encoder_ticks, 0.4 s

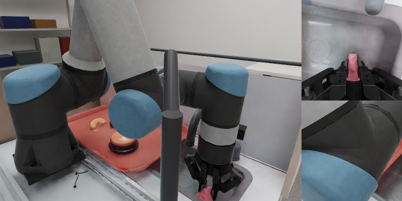R joints -254 -70 138 -156 -89 -85, 239 -337 30, 2 3 -100, 19 -98 -3, 16. Camera -123 -502 404, 66 66 -36, 71 -71 0
-847,1254,3613,271,1039,1076,16

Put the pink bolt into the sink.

-848,1255,3614,270,1039,1074,30
